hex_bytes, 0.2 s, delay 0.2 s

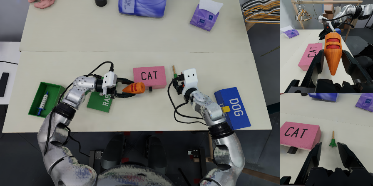R 189 617 239, -22 63 74, 96 3 26, 41. L -10 554 173, 98 19 -5, -4 -3 -100, 40. Camera 691, 3 96 27, 100 -3 0

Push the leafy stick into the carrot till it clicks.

7D48238367CC8028247D5800800800800800800FFF
